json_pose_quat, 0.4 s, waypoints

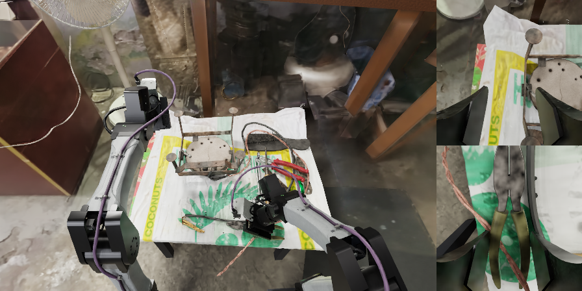R 222 -111 35, 5 48 -87, 99 -17 -3, 51. L 527 219 287, 88 1 -47, 2 -100 1, 60. Camera -50 15 854, 62 -1 -78, -3 -100 -2
{"right": {"position": [0.222, -0.111, 0.035], "rotation": [0.174, -0.742, -0.621, -0.182], "gripper": 0.051}, "left": {"position": [0.527, 0.219, 0.287], "rotation": [0.002, -0.858, -0.009, -0.513], "gripper": 0.060}}

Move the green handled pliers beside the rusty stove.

{"right": {"position": [0.230, -0.106, 0.042], "rotation": [0.169, -0.740, -0.618, -0.205], "gripper": 0.009}, "left": {"position": [0.526, 0.219, 0.287], "rotation": [0.003, -0.860, -0.011, -0.511]}}
